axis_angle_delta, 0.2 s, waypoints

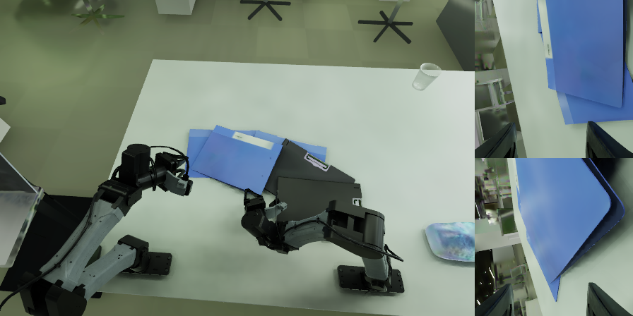R 239 29 70, 88 32 -34, -33 -9 -94, 49. L 261 244 233, 66 -52 -54, -51 22 -83, 47. Camera -161 43 968, 53 4 -85, 7 -100 0

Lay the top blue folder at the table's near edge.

right position: 0.5 0.1 -2.0; rotation: -0.88 -0.40 -0.25 2.0; gripper: 4.8
left position: 0.2 0.0 0.0; rotation: -0.11 0.03 0.99 0.6; gripper: 4.8
